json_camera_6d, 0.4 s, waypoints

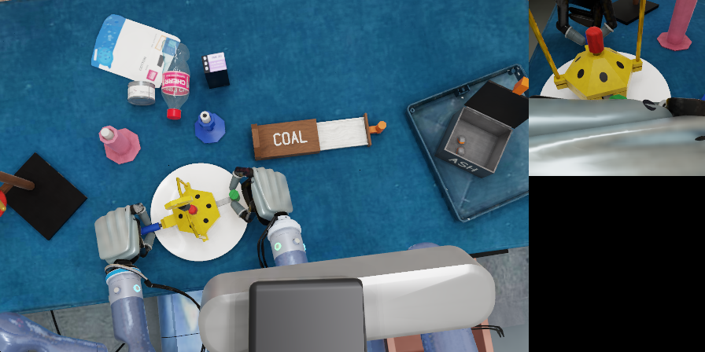R -62 40 1042, -85 14 51, -6 -98 18, 18, tips -32 86 129, -30 128 130, -28 83 92, -42 84 79, -72 97 92. L -238 108 1068, 48 -3 88, -33 -93 15, 13, tips 16 85 121, 13 122 123, 15 85 84, 29 85 71, 58 99 87. Camera 1121, 0 -16 -99
{"right": {"position": [-0.062, 0.040, 1.042], "rotation": [-0.522, -0.120, -0.845, -0.062, -0.982, 0.178], "gripper": 0.018, "thumb": [-0.032, 0.086, 0.129], "index": [-0.030, 0.128, 0.130], "middle": [-0.028, 0.083, 0.092], "ring": [-0.042, 0.084, 0.079], "little": [-0.072, 0.097, 0.092]}, "left": {"position": [-0.238, 0.108, 1.068], "rotation": [-0.811, 0.363, 0.459, -0.334, -0.931, 0.147], "gripper": 0.013, "thumb": [0.016, 0.085, 0.121], "index": [0.013, 0.122, 0.123], "middle": [0.015, 0.085, 0.084], "ring": [0.029, 0.085, 0.071], "little": [0.058, 0.099, 0.087]}}

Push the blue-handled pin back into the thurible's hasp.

{"right": {"position": [-0.062, 0.040, 1.042], "rotation": [-0.523, -0.120, -0.844, -0.062, -0.982, 0.178], "gripper": 0.000, "thumb": [-0.032, 0.085, 0.129], "index": [-0.030, 0.127, 0.130], "middle": [-0.028, 0.083, 0.092], "ring": [-0.042, 0.084, 0.079], "little": [-0.072, 0.097, 0.092]}, "left": {"position": [-0.228, 0.104, 1.068], "rotation": [-0.814, 0.363, 0.454, -0.333, -0.931, 0.148], "gripper": 0.000, "thumb": [0.016, 0.085, 0.122], "index": [0.013, 0.122, 0.123], "middle": [0.015, 0.085, 0.084], "ring": [0.029, 0.085, 0.071], "little": [0.058, 0.099, 0.087]}}
